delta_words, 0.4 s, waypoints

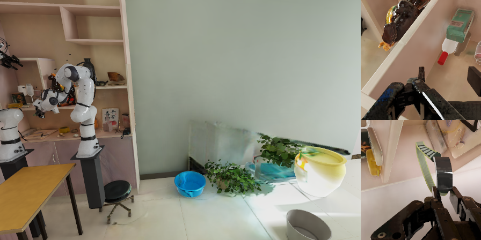R -1339 416 1557, -81 45 38, 37 89 -26, 21. L -1449 -4 1619, 34 67 66, -88 47 -2, 60. Camera 711, 0 29 96, 100 0 0

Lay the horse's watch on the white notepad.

R left 86 down 111 away 63 tipnear 6 cw 10 tipright 10 close 16 L right 0 open 1
